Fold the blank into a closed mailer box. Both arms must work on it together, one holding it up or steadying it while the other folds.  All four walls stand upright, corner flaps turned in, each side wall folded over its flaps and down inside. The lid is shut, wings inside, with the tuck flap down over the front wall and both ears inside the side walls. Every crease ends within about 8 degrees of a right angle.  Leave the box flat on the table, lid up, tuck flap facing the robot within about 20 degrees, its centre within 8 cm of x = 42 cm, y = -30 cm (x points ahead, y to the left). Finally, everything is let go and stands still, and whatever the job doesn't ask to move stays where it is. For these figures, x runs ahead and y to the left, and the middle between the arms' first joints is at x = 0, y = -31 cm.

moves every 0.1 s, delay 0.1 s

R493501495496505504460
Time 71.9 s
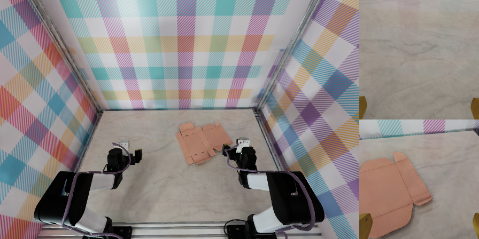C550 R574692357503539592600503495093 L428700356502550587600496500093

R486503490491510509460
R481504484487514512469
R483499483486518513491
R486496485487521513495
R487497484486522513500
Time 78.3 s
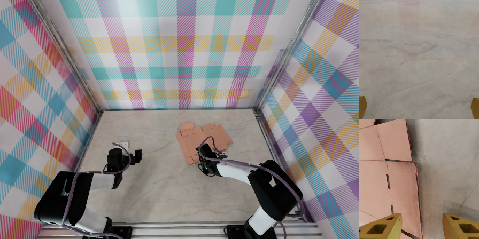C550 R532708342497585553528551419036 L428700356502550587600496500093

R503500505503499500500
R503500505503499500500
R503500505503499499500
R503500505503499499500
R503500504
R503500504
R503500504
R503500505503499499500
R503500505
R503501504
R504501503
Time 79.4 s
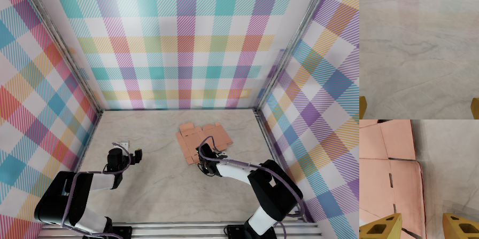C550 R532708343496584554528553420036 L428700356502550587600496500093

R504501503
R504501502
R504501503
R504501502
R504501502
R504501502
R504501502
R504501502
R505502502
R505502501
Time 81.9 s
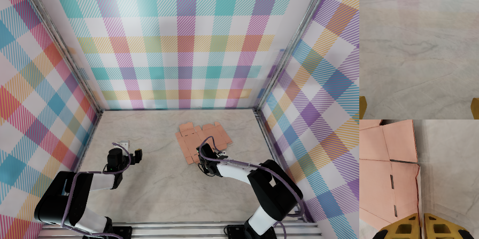C550 R532708343495583555530554421001 L428700356502550587600496500093

R505497492500482502499
R504494492501483502499
R500493492501484502499
R499493493501484502499
R499494494501484502499
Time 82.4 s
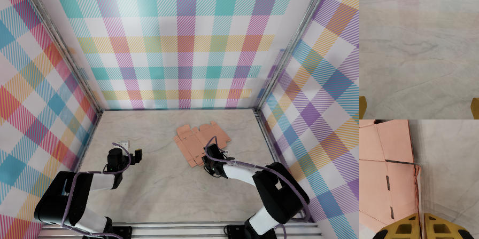C550 R536709342487584552542553426001 L428700356502550587600496500093

R499494494501484502499
R499494494501484503499
R499494493500485503499
R499494493500485503499
R498494493500485502499
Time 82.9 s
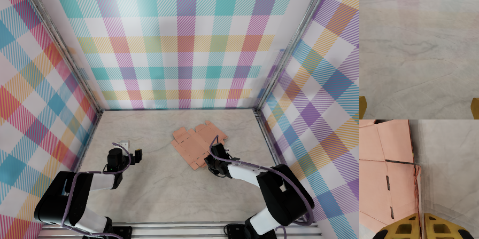C550 R538709341480584550552552432001 L428700356502550587600496500093

R498494493500484502499
R498494492500484502499
R498494492500484503499 L500507496496500500500
R497494491499484503499 L500514492493500501500
R496494491499484503499 L510513484485501498460
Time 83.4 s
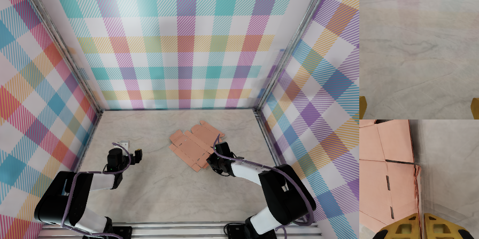C550 R540709341473584547561553441001 L428700356502550587600496500093

R495494491499484503499 L520508478479503496460
R495495491499484503499 L530499476475504493470
R494495492498484503499 L533488479476504492490
R494494493498484503499 L533489478475503491495
R493495494497483503499 L534494473473504491500
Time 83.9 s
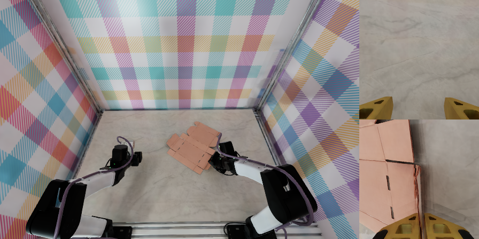C550 R541709340465584542570553452001 L437700351508567574600491497045

R492495496498484503499 L534494472473504490500
R491495497498484503499 L535489473474503490500
R491495497498484503499 L535486474475503489500
R492495497498484503499 L536486473475503489500
R492495498498484504499 L535490472474504490500
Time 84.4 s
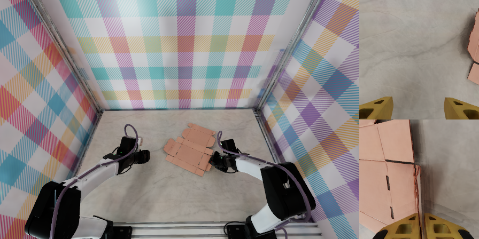C550 R541709340460584535577552463001 L450695346520582553598479496045

R492495497498484504499 L535494471472504490500
R491495497498484504499 L535495470471504490500
R490495496498485504499 L533493471472504491500
R491495496497488504499 L525494474478503493500
R491495496497489504499 L522494478481502494500
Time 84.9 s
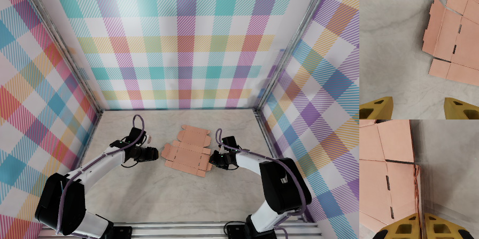C550 R541709341455584529581552474001 L462691341531589532595468497045

R491495496497490504499 L519495481483502495500
R491495496497491504499 L520494486484502495500
R492495496497492504499 L518494487486502495500
R492495496497490504499 L512495491491501497500
R491495497497489504499 L507496495495500498500
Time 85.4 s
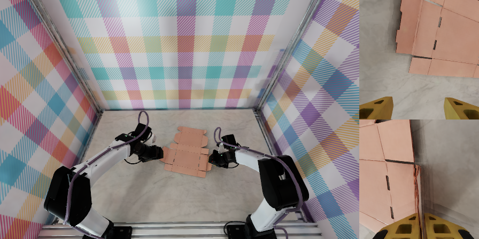C550 R540709342453585525584552482001 L470689338537591518593462500045

R491495497497490504499 L504497497496500499500
R490495496497490504499 L503497497497500499500
R490495496497489504499 L504497497497501499500
R489495499498488504499 L503498496497501499500
R489494501499487504499 L503498497497501499500
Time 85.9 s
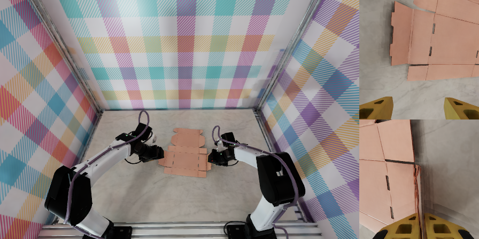C550 R539709343451585520585552490001 L470688338538591517592462501045

R490494500499489504499 L503498497497501499500
R491494497498492504499 L503498496497501500500
R493494496497495504499 L503498496497501499500
R493494496497496504499 L503498496497501499500
R493494496497497504499 L503498496497501500500
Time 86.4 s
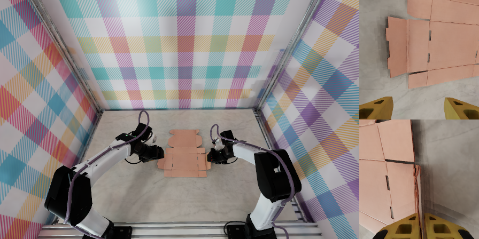C550 R538709344449585516586551499001 L470688338538591517592462501045

R493494496497498504499 L503498497497501499500
R493494496497498504499 L503497497497501499500
R493494496497498504499 L503498497497501499500
R493494496497498504499 L503498496497501499500
R493494496497498504499 L503498496497501499500
R493494496497498504499 L503498496497501499500
R494495497498498504499 L503498497497501499500
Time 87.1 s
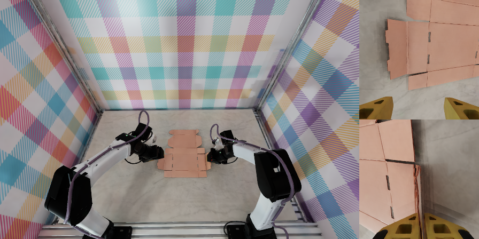C550 R537709344449585515586552500001 L470688338538591517592462501045

R496496498498499503499 L503498497497501499500
R497498498 L503498497497501500500
R498499499 L503498497497501500500
L503498496497500500500
L502499496497500500500
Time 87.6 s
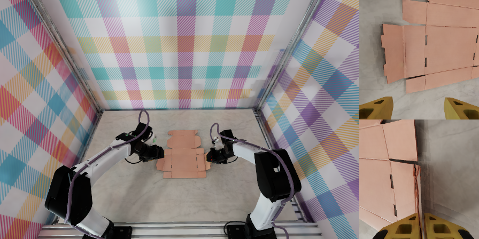C550 R537708343447584513584554500001 L471688338538591517592461501045

L502499495496501500500
L501499496497501500500
L501499496497501500500
L502499496497501500500
L502499496497500500500
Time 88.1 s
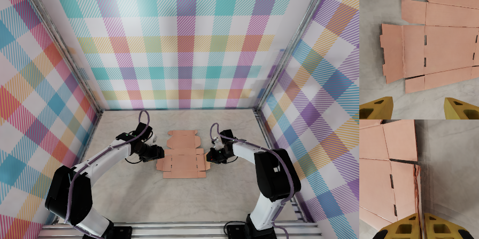C550 R536708343446583513584554500001 L471688338538591517592461501045

L502499496497500500500
L502499496497501500500
L501499496497501500500
L502499496497501500500
L499508508499501493493
L495516520501502485493
L496516519502502486500
L490524520502502488500
L491525519504503490500
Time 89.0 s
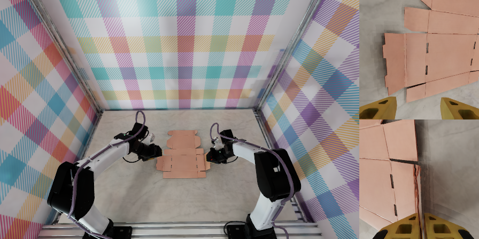C550 R536708343446583513584554500001 L469692342545588517589454503038

L491525518504503491500
L491531513502502495500
L497531508502502497500
L502530504502503499500
L501525503
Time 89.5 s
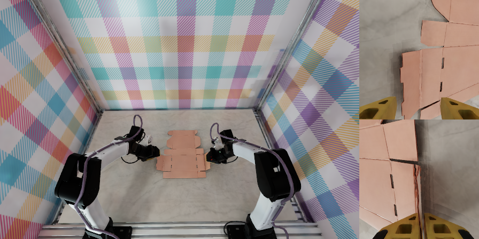C550 R536708343446583513584554500001 L465703346550585517586449503038

L506518501500502499500
L510513500
L511511498499502500500
L512509497
L511507496
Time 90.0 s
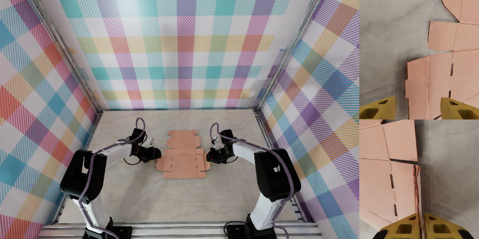C550 R536708343446583513584554500001 L467708347550585517586449502038

L509505498498500500500
L508505500
L508505500
L509504501
L507502503
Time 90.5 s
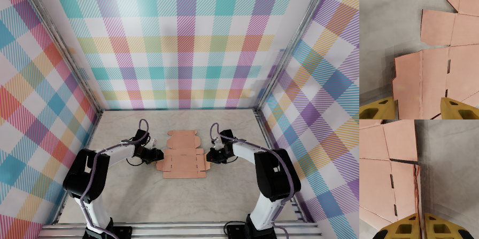C550 R536708343446583513584554500001 L471709345551585514586448502038

L504502504
L502502505
L501502505
L501502505
L501502505
L501502505
L501502505
L501501505
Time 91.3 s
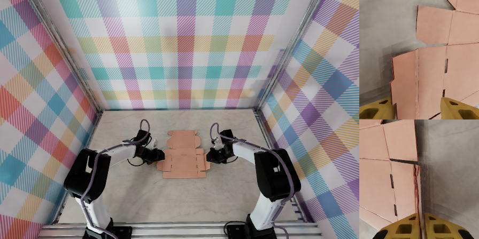C550 R536708343446583513584554500001 L472709345551585514586448503038

L501500504
L501499503
L500499502
hold
hold
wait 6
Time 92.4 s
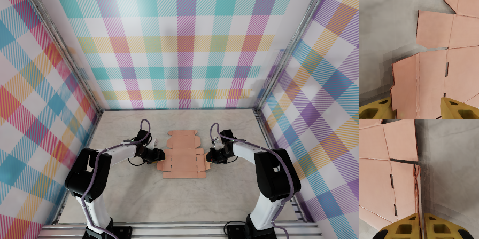C550 R536708343446583513584554500001 L472710346550585515586449503038

hold
hold
L500500500500500500461
L500500500500500500461
L501500500500500500484
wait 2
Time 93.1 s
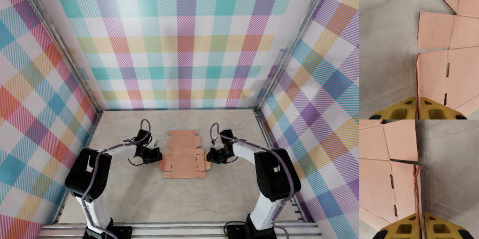C550 R536708343446583513584554500001 L472710346550585515586449502001

hold
R500500500500500501531
R500500500500500501531
R499500499500500500522
hold
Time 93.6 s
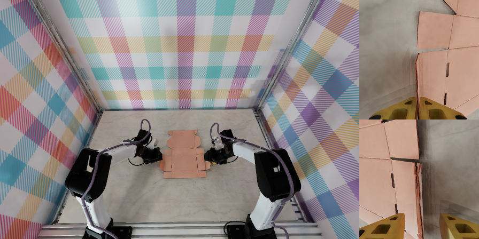C550 R536708343446583513584554500031 L472709346550585515586449503001

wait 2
R502501496498500500500
R502502493497500500500
R509490488495500500500
R516478484494500500500
R516477485495500500500
R519465492501498500500 L499501498499500500499
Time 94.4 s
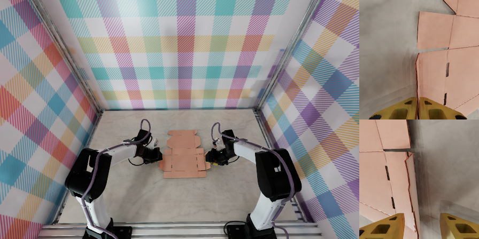C550 R539707341447584509584554495031 L472709346550585515586449503001

R519458496505497500500 L499501497
R516463498505497500500 L499501497498500500499
R510467494510492496535 L500492496
R502472487513486491535 L502482495497499501499
R499472483516482488519 L502477494497500500499
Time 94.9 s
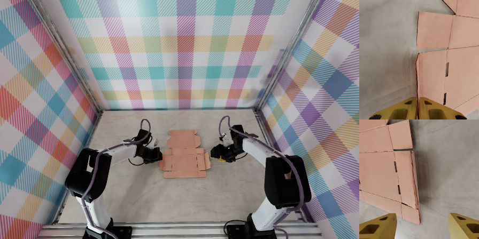C550 R545697341447584512584553498056 L472709346550585515586449503001

R498473481518480486500 L502474492
R497479479518480485500 L499474490
R496486477517480484500 L499471488
R494494474517481484500 L500469488
R493498475517481483500 L500469488
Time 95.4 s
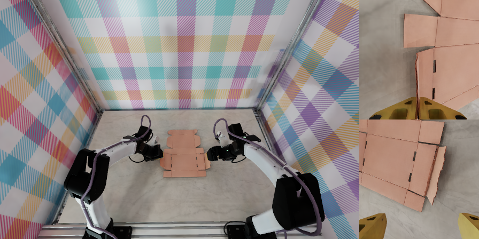C550 R540686336454586520587540527066 L473704347550585514586449503001

R493501477518482483500 L500470489
R492501482520482484500 L500471489499501501499
R491502486521483485500 L500471489
R490502489522483485500 L501470489500501500499
R487501493523484486500 L499475491
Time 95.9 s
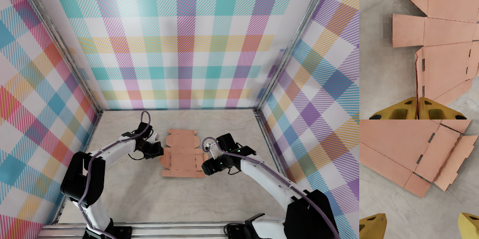C550 R534687324463590523582521553066 L475696347550585514586449503001

R485501495523484486500 L498480492
R483501499524484487500 L498485492
R482501503524485488500 L498487492
R481501507524485488500 L497488492
R480500510525485489500 L498487492
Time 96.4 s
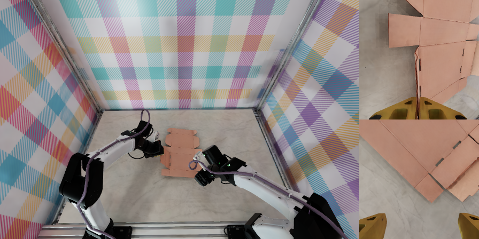C550 R525690318468590530569501572066 L475694346551585514586449502001

R478502512524485488500 L498487492
R478507511523485487500 L498487492
R478508512522485487500 L498487493
R479506512523485488500 L498487493
R478505512523484488500 L498489494
